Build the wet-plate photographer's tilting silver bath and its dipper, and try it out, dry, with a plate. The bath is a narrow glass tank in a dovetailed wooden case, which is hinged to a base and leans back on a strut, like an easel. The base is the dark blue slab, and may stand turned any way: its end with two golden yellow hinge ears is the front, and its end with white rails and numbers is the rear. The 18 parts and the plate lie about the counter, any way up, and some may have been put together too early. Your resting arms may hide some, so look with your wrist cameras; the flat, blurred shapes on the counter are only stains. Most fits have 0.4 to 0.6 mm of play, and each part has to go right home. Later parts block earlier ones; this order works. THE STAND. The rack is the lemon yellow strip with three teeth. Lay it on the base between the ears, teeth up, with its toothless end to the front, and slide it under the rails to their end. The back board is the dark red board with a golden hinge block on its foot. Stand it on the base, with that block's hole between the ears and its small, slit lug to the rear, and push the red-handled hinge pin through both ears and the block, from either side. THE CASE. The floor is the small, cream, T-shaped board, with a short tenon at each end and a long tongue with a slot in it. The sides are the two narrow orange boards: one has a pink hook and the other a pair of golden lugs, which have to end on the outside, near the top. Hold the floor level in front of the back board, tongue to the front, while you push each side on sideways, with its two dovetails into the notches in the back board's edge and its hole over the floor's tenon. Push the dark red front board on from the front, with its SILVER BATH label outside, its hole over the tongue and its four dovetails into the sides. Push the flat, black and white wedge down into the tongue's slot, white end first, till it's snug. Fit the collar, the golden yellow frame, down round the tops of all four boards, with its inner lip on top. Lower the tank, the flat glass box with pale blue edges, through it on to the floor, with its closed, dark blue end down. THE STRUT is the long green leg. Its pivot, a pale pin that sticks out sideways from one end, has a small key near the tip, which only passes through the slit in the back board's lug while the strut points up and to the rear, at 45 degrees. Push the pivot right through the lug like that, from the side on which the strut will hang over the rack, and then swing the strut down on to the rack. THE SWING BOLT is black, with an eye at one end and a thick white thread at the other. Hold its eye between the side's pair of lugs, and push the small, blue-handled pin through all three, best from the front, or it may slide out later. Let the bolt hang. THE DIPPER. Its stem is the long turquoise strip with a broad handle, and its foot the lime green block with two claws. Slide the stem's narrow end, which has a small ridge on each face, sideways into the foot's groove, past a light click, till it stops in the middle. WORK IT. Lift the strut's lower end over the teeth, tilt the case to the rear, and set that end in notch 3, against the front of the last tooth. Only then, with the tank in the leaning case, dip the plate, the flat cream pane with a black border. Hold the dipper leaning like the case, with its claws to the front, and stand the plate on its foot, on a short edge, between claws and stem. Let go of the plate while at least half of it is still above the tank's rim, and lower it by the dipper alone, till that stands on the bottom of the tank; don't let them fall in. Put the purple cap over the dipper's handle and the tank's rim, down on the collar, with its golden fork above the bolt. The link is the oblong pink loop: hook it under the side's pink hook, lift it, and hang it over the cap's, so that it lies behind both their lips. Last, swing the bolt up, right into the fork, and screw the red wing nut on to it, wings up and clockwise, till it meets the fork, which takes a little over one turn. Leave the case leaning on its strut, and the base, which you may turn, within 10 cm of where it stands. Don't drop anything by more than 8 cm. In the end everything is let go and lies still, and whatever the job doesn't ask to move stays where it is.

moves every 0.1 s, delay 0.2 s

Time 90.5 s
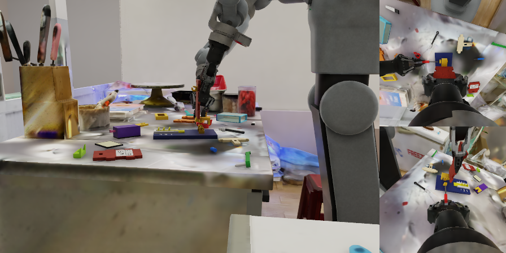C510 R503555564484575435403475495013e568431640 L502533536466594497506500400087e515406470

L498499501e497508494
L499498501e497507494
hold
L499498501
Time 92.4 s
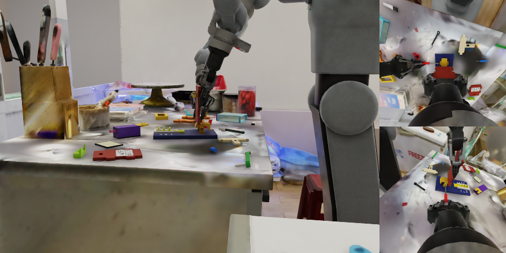C510 R503554563485573434403475495013e566430640 L502538537466594498508501400087e511419465

Re496496497 L499503500
Le499506497
Le499505497
hold
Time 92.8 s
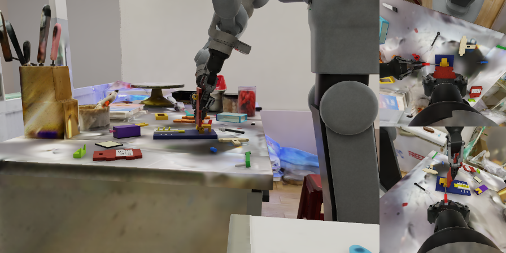C510 R503555563485573434403475495013e566430639 L502539537466594498508501400087e510422465

hold
hold
hold
hold
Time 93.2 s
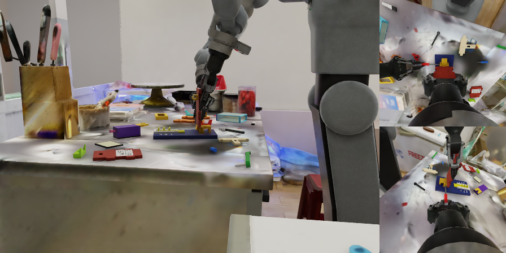C510 R503554563485573434403475495013e566430639 L502539537466594498508501400087e510422464

hold
L501500500
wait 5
R500499498498500500490
R500499497
hold
R500501498
R500501498
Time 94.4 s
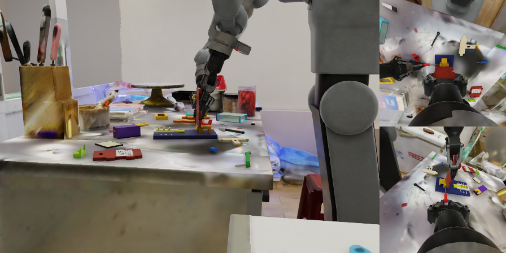C510 R503554562485572433403475495013e566430639 L502539537467594498508501400087e510422464

R501501497
R501501497
R502501496
R502501496
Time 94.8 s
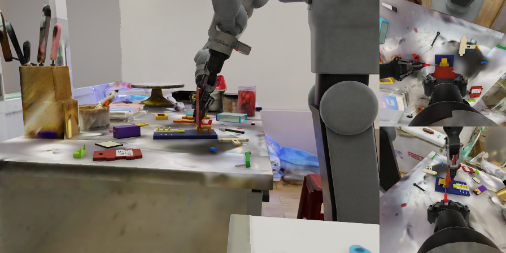C510 R503554562484572433403475495013e565430639 L502539537466594498508501400087e510422464

R502500495
R502500494
R502500494
R502500492
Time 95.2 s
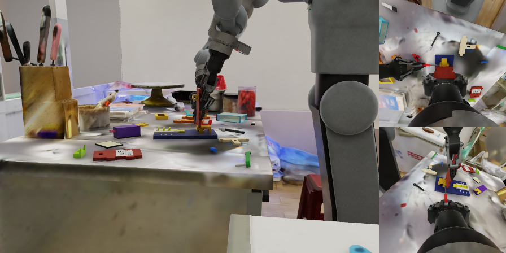C510 R503554562484573433403475495013e565430638 L502539537466594498508501400087e510422464

R502499491e494497495
R501499493e494497495
R501499495
R500499495
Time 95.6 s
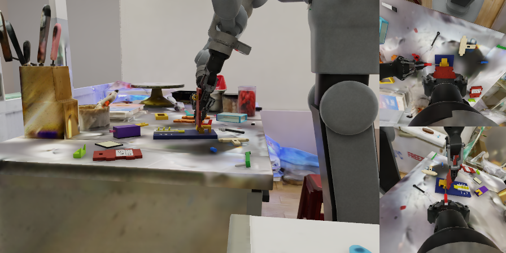C510 R503555560485573433403475495013e564430638 L502539537466594498508501400087e510422464

R500499494
R500499495
R501499494
R501499493
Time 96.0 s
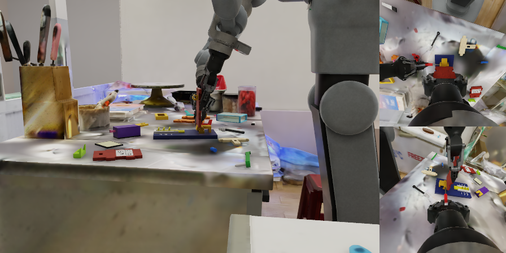C510 R503555558485572433403475495013e563429637 L502539537466594498508501400087e510422464

R501499492
R501499494
R501499494
R501499493
